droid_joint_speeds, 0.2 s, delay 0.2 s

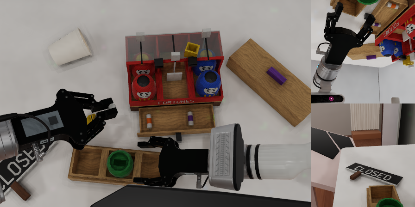R joints 8 103 50 78 -71 41 -99, 245 33 87, 16 88 -44, 98 -18 0, 63. L joints -28 -50 -19 -107 -30 -33 -28, 292 78 268, 32 -88 -34, 94 34 0, 10. Camera 105 21 764, 36 -3 -93, -8 -100 0

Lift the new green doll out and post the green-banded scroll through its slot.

[0.06, 0.16, -0.01, -0.19, -0.02, -0.02, -0.08, 0.01, 0.00, 0.00, 0.01, 0.00, 0.00, -0.01, -0.01, 1.00]
